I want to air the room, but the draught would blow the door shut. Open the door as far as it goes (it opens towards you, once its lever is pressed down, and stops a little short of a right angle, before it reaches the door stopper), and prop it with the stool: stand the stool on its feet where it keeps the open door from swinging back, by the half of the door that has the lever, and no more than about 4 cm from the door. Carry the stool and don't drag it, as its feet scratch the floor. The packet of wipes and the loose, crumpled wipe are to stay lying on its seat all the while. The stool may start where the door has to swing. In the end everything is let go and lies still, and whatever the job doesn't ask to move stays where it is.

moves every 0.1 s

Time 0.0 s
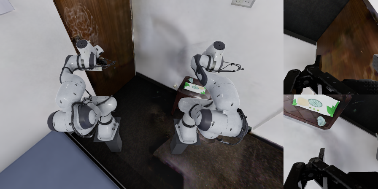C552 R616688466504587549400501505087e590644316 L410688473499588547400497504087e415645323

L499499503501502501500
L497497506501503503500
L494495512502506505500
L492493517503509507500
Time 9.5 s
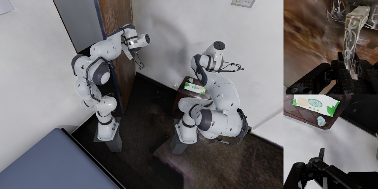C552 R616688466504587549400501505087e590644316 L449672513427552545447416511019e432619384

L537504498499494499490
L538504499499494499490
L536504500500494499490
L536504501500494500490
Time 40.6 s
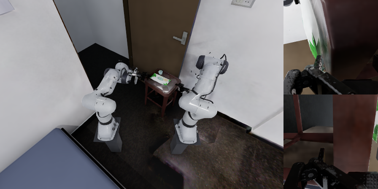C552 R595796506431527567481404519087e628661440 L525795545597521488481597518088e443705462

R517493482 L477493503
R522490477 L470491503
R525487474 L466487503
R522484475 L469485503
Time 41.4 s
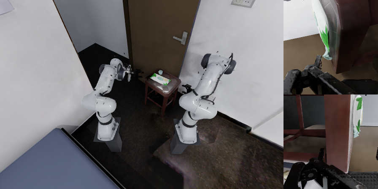C552 R610785493431527567481404519087e631651431 L504785548597521488481597518087e435695463

R510472488 L486473500
R501487494 L497487499
R498498497 L501496499
R499503498
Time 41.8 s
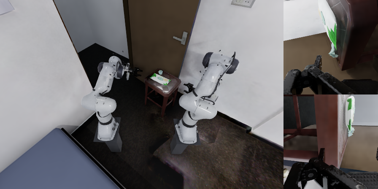C552 R611779491431526567481404519087e630646427 L502780548597521487481597518087e434689463

hold
L500499501
L500499501
hold
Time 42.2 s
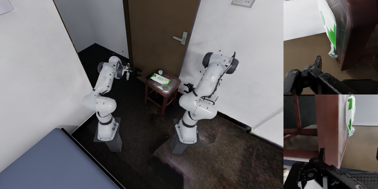C552 R611779491431527567481404518087e631646427 L502780548597521487481597518087e434690463

hold
hold
hold
hold
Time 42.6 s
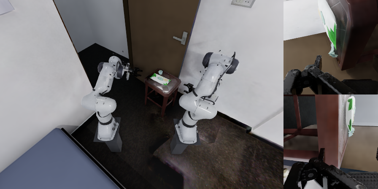C552 R611779491431527567481404518087e631646427 L502780548597521488481597518087e434689463

hold
hold
hold
hold
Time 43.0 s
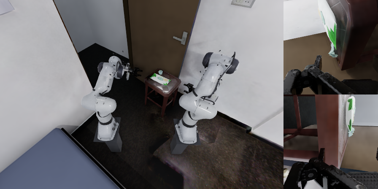C552 R611779491431527567481404518087e631646427 L502780548597521488481597518087e434689463

hold
hold
hold
hold
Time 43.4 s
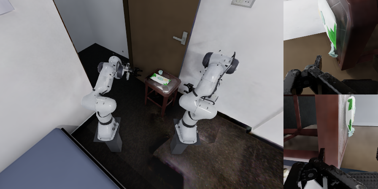C552 R611779491431527567481404518087e631646427 L502780548597521488481597518087e434689463

done
